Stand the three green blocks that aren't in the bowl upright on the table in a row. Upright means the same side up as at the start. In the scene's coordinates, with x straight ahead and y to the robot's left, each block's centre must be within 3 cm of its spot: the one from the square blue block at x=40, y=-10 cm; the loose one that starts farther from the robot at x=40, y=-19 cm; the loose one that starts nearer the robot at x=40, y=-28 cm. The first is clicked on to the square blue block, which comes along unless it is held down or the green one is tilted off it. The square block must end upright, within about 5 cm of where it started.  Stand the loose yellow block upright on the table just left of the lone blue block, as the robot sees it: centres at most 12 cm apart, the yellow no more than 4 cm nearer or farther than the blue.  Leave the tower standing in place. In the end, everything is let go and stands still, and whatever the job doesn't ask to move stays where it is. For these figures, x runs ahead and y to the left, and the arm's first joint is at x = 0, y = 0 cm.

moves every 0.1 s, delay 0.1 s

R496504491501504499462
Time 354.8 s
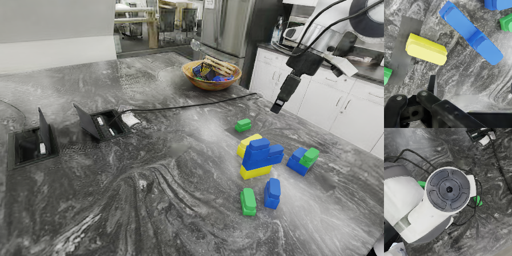C535 R561574380473596492454480413088e675492313

R492508482501509499462
R487512471502515498464
R485515464503520497473
R487515462504523497483
R489515464505525497492
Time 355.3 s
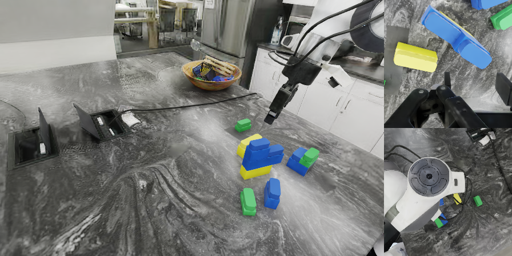C535 R555578369475597496440482422049e674492311

R492514469506526497500
R494514472506526497500
R494515474506527497500
R494515475506527497500
R493517476507527497500
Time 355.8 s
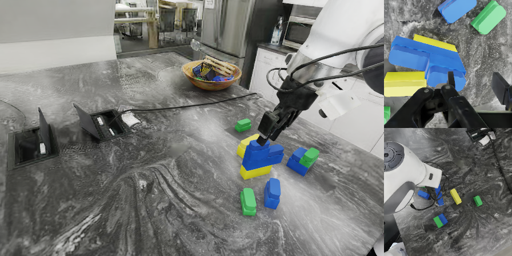C535 R551585355481598507418488444049e671492306

R492519477506527497500
R490522479506526497500
R488525480505526496500
R487529481505526496500
R485531482504526496500
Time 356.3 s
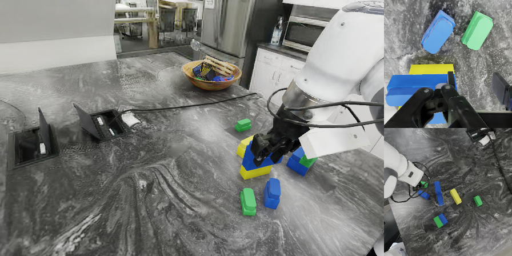C535 R549593344490598518404495472049e665492302

R484532483504525497500
R484531486503522497500
R486525490502517498500
R487521494501513499500
R488518497501510500500
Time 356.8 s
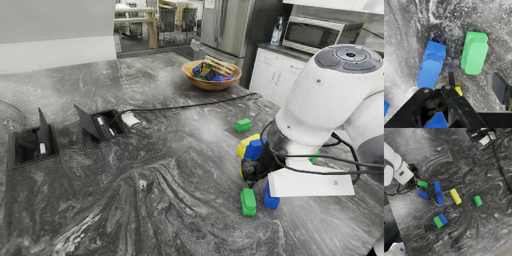C535 R547605337499597523400500497049e655491305

R489515499502508500500
R491513499502506500500
R491510499501505500500
R492507500501504500500
R493506501
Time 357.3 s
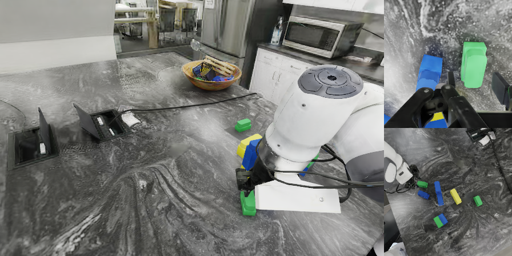C535 R545610335501597524400501504049e650491308

R493507502
R494508502
R494507503
R494504503
R495502503
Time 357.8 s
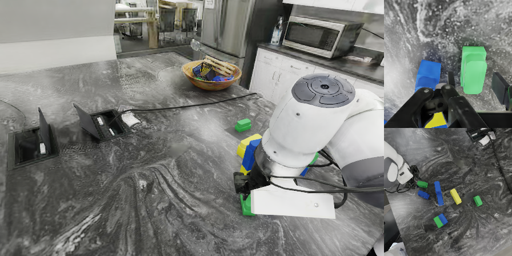C535 R545613335502597524400501505049e648491310

R495500503
R495499503
R495499503
R496499502
R497499501
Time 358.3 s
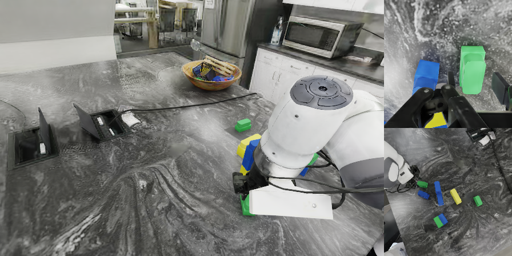C535 R544613335502597524400500506049e647491310

R498500501
hold
hold
hold
hold
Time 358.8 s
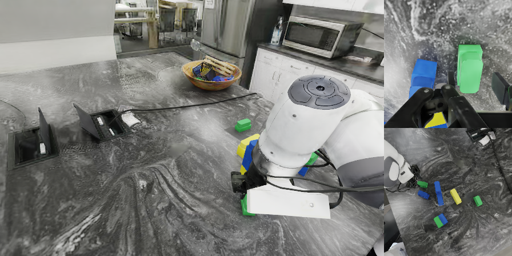C535 R544613336502597524400500506049e646491311

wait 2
R501509499
R501519499
R501527499
R502532499
R503528499
R503523499
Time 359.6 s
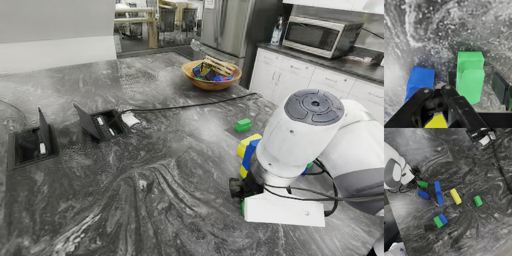C535 R543620336501597525400500506049e643491314

R503515499499500500460
R503508500500500500460
R503504500500500500460
R503502501500500500462
R503502501500500500469
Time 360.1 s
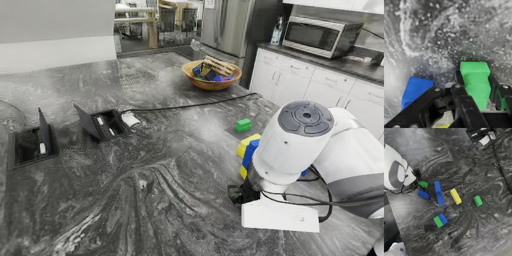C535 R543623335502597524400500506031e640492317

R503502501500500500469
R503492500500500500469
R503482500
R503472500
R504463500
R505467501
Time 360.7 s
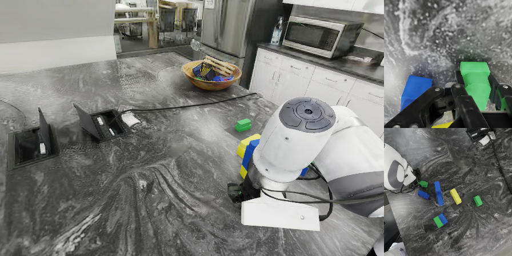C535 R542620335500597523400499506031e641491316

R507475500
R508484499
R508490497
R508492496499499497490
R508493496499499497490
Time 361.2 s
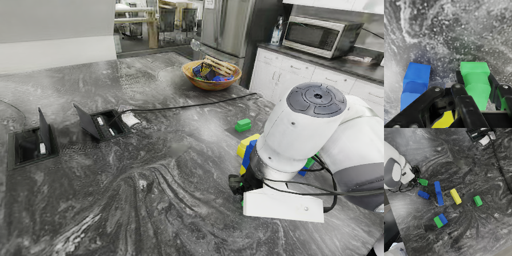C535 R542615336500597525400498506031e645491312

R506492497
R504493498
R502495500
R501498500
hold
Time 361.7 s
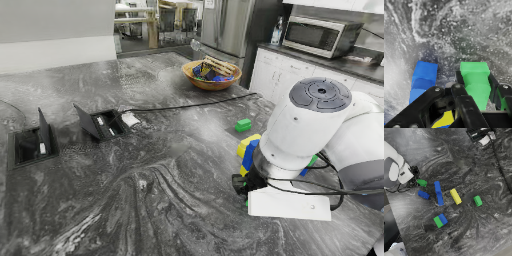C535 R544613335501597525400500505031e646491311

R500502501
R500503500
R500503500
R499503500
R499503500
R499503500
R499503500
R499502500
R499502500
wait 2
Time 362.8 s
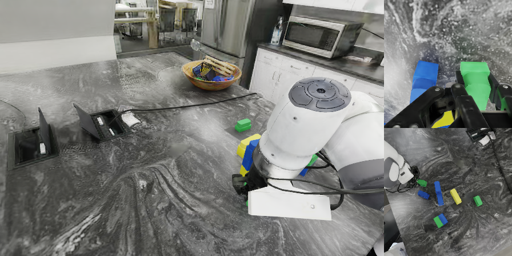C535 R544613335502597524400501505031e647491310

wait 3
R504487496500498501490
R510475492500496501490
R518460488500493501490
R528448487502491500490
R536446493503490501490
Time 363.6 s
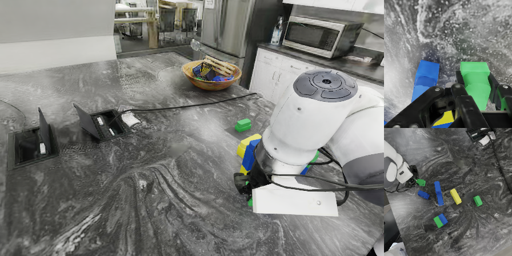C535 R545607333501598522400501500031e653491307

R542449499503490501490
R546458510502490501490
R548466517501490501490
R548475524501490501490
R547481527500490501490
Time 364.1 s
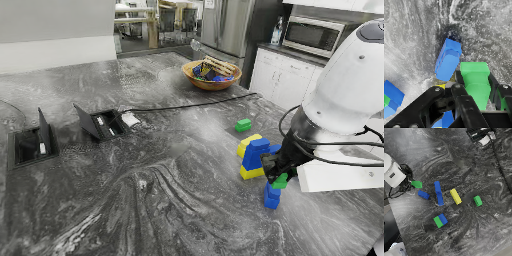C535 R557592337497597524401501488031e671494297

R546487529500489501490
R544491530499489500490
R542495530499488500490
R540497531500488500490
R538499533500488501490
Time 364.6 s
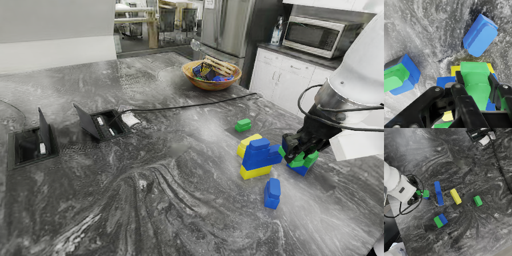C535 R570589350495597523403501475031e684498294

R537500535501487501490
R535501537502487501490
R533502539503487502490
R530504541503487502490
R529505543503487502490
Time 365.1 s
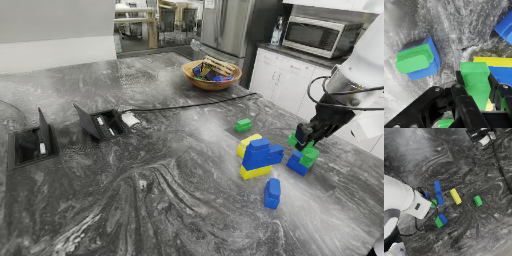C535 R582589363492598520408500461031e690501294

R529507544503487502490
R528508544503487502490
R527509544503487502490
R526510543503487502490
R524511543503487501490
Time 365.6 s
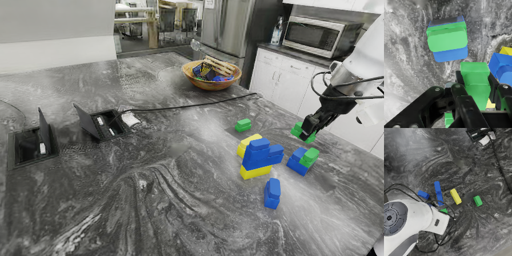C535 R592592379488598518415499448031e692502295

R523513544503487501490
R521515545502487500490
R520517545502488500490
R519518546502488499490
R518518548502488499490
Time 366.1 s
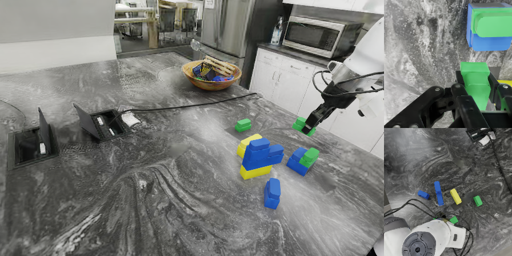C535 R600597393483597517424498436031e690499299

R517517549502488499490
R517517550502488499490
R517518551502489499490
R516518551503489498490
R509513539502492498490
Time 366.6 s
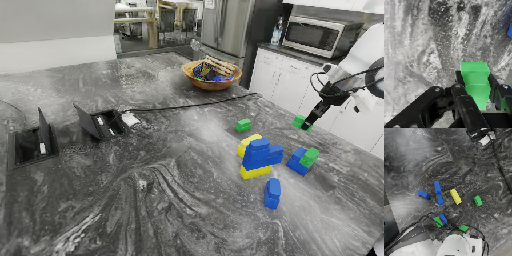C535 R608603409481597515433498426031e685495309

R507513538502492499490
R507514539502491499490
R504511531501493500490
R506514534501493500490
R506517537501492501490
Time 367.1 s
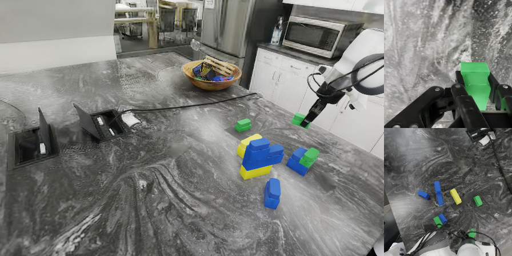C535 R613608420482597514439500421031e679493319

R502514530501494501490
R503519530501495500490
R502521528501495500490
R500520524502496500490
R500521519502497500490
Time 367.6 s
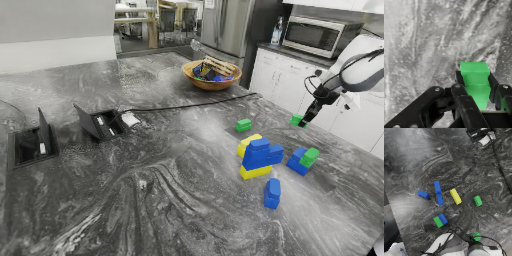C535 R616615428479597512444498417031e672492328

R498521514
R496518510
R496515508
R496512507
R496507507
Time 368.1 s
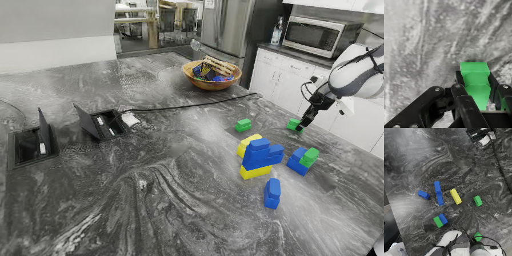C535 R617622430480597512446499416031e665491333

R496506506
R496506506
R494503503502500501533
R493501499501500500533
R494501499501500500533
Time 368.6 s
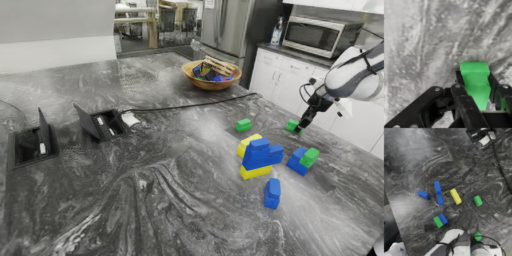C535 R616623431480597512446499416038e663491335

R494500499501500500525
R495500499501500500517
R495500500501500500508
R495500500
R495500500
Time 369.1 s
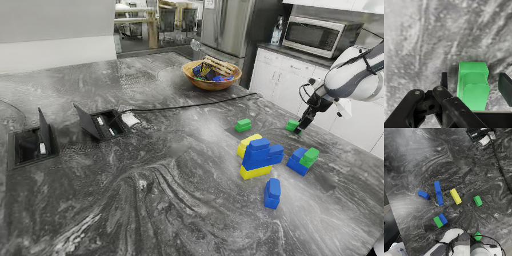C535 R616623431480597512446499416064e663491335

R496500500
R497500500
hold
hold
hold
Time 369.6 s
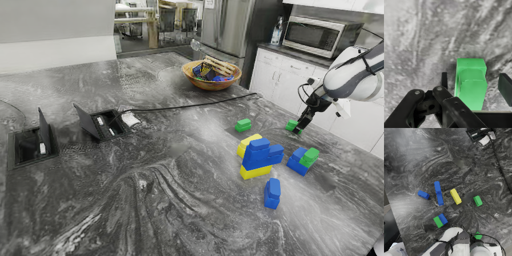C535 R615623431479597513446500416064e662491335

hold
hold
hold
hold
hold
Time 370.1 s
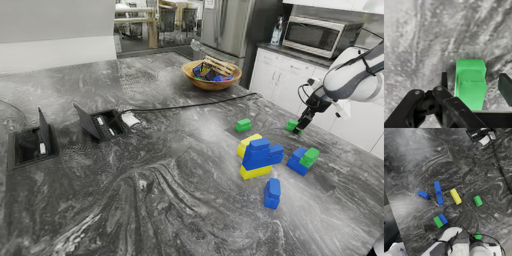C535 R615623431480597513446500416064e663491334

R500486500
R500473500
R492460500
R486450499
R476453498498493501500
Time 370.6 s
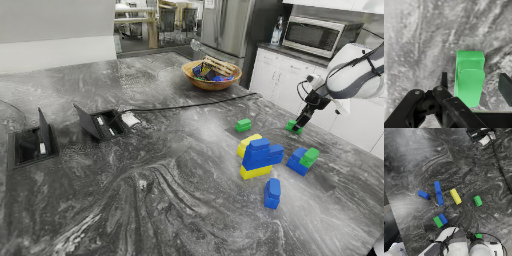C535 R612617432481597515446503416064e665491333

R470460497498487499500
R466474497497481496500
R464484497497477494500
R463492498497474493500
R463497501497473492500
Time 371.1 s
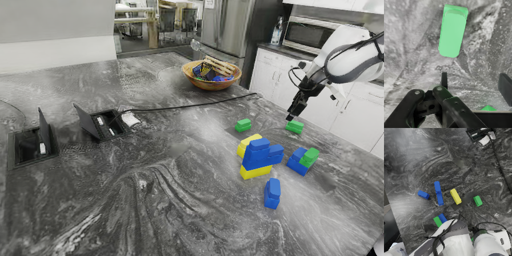C535 R599607430481598512464504407064e665491331

R464500503497473492500
R464500504497473492500
R464500504497473492500
R464499504496473493500
R463499503496473493500
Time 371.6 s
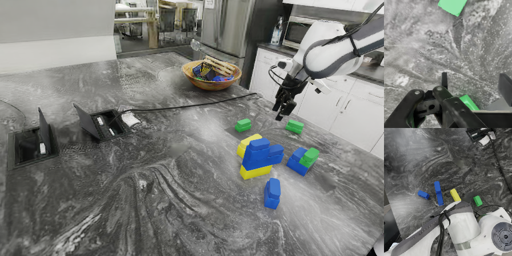C535 R586607430488599507496507400064e653492335

R462498503496473493500
R461499503496473493500
R459499503496473493500
R458500503496473493500
R459501503496475494500
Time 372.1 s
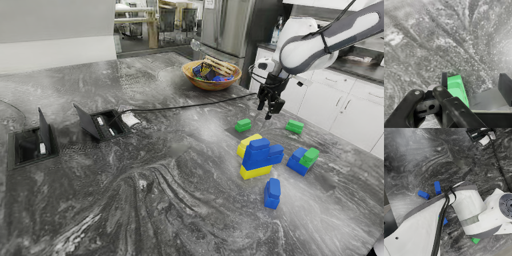C535 R573607431495600504528505404064e640494337

R466501502496480495500
R471504502496485497500
R477505501496488498500
R480505500495490499500
R483504499495492499500
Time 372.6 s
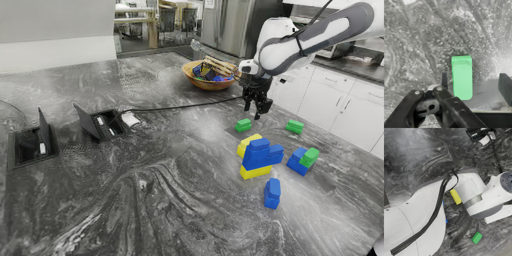C535 R563609432500600504545504411064e629497339

R485503499495493499500
R488501499495494500500
R491503498495496500500
R494504498495497501500
R495506498495498501500
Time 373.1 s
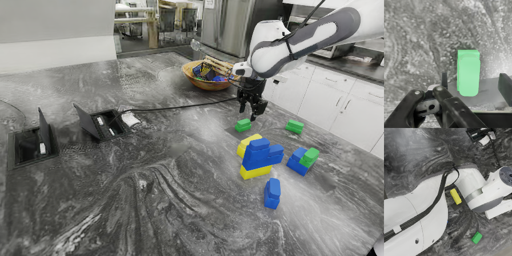C535 R560611432502600504549503413064e625499340

R496505498495498502500
R495503498496498502500
R495500499496498502500
R495499499496498502500
R495498499496498502500
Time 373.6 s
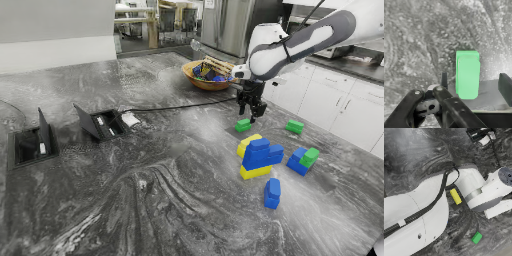C535 R560613431503600503549502413064e624500340

R495498500496498502500
R497498500497498502500
R499499500497499501500
hold
hold
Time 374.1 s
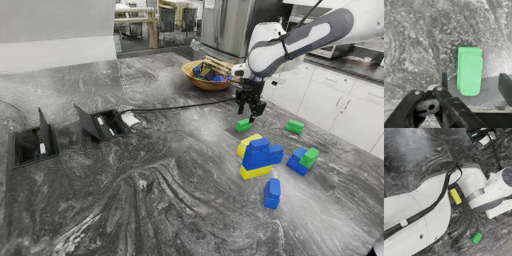C535 R559613431500600500550500414064e623500341

hold
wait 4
R499509500
R499519500
R499527500501501500500
R499532502
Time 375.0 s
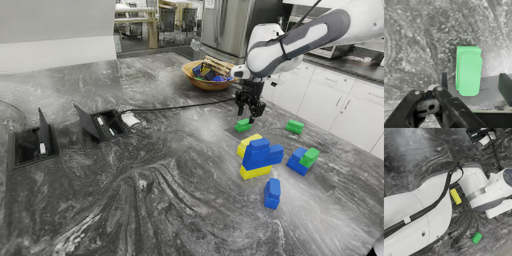C535 R559616430501600498550498413064e622502342

R499528503
R499523503
R499514503502500501460
R499507503502500502460
R499503503502500502460
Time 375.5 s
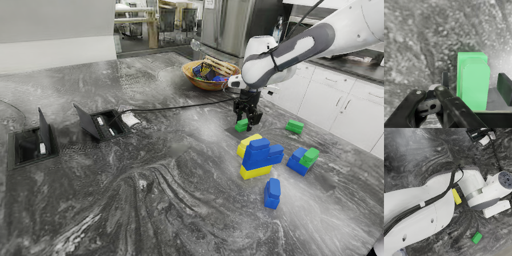C535 R559624430503600498549497413052e618504343

R499501504503500502460
R499501504503500502460
R499501503503500502467
R500491502502500502469
R501481500501500501469
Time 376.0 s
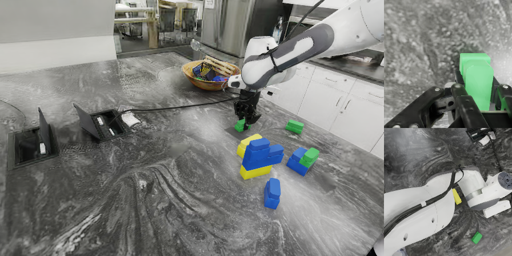C535 R558624432501600500549499413031e618504343

R501471498501500501469
R502463498
R504468497
R507476495
R509485495499501497490
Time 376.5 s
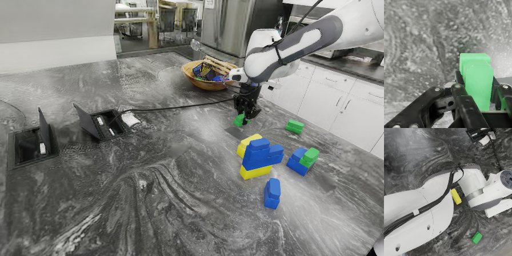C535 R556616432497600501550502413031e621502342

R509491495499501496490
R509494495499501496490
R509494496499501496490
R507493497499501497490
R504493497
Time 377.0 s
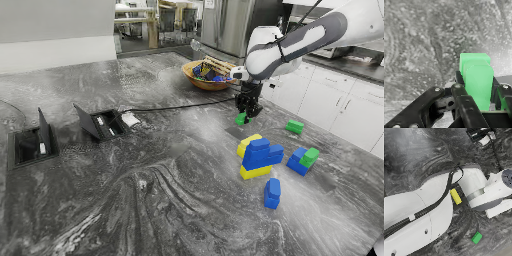C535 R558615432500600500550500413031e622501342

R501495498
R499497498
hold
hold
R500502500
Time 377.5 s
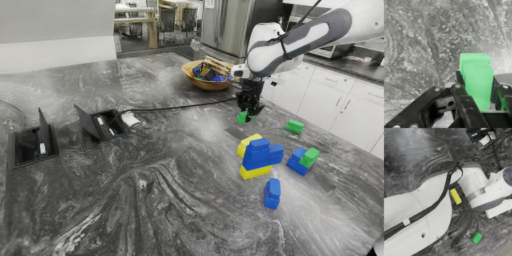C535 R558613431500600500549500413031e623501341

R501502501
R501502501
R501502501
R500502501
R500502501
R500502501
R500502501
R500502501
R500502501
R500502501
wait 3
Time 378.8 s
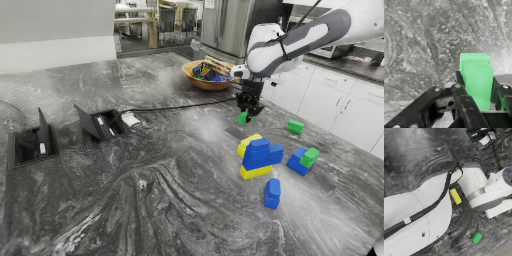C535 R559614431501600500549499413031e623501341

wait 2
R509499497501506500490
R518499492501511500490
R527499488501518500490
R532497482501522501490
R532494479501525503490
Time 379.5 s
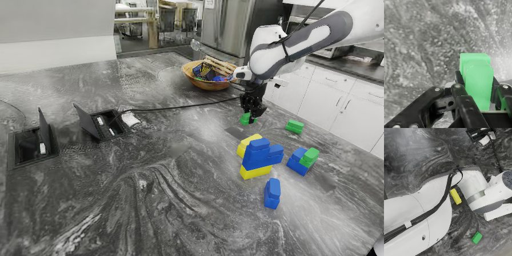C535 R565615431503600500537498407031e626500341

R531493476501526503490
R530492476501526504490
R528493476501526504490
R527494476501526504490
R527495476501526504490
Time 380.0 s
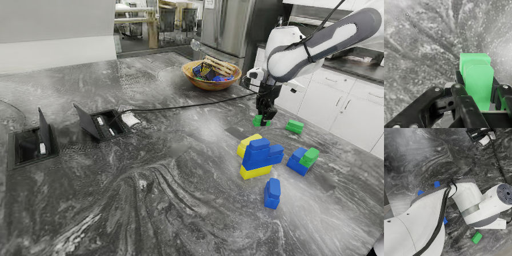C535 R577614426504600499505499400031e636495338

R526495477501526504490
R526495478502526504490
R527495479502526504490
R528495480502526504490
R530497480501526504490
